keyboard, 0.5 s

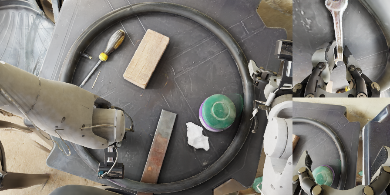R 312 822 255, 12 59 80, 99 0 -15, 121. L -105 1053 107, 0 100 -1, -100 0 2, 11. Camera 1073, 0 98 21, 100 0 0

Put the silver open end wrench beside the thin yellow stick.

L> r22 w14 x11
